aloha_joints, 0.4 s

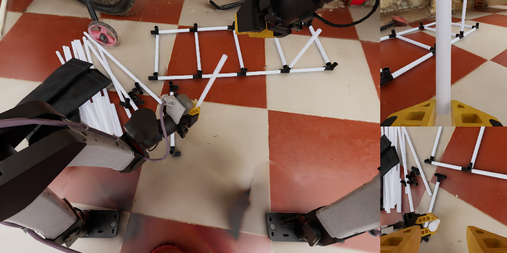R joints 17 109 124 -73 -24 9, 409 -118 300, 35 54 -77, 33 -84 -43, 39. L joints -41 112 32 72 10 1, 329 -8 98, 63 -76 -14, -77 -64 0, 11. Camera 71 -4 558, 39 2 -92, 1 -100 -2
[-0.708, 1.961, 0.559, 1.257, 0.169, 0.015, 0.12, 0.290, 1.903, 2.162, -1.273, -0.422, 0.160, 0.42]

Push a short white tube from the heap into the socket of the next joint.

[-0.708, 1.961, 0.559, 1.257, 0.169, 0.015, 0.00, 0.342, 1.909, 2.103, -1.205, -0.436, 0.215, 0.43]
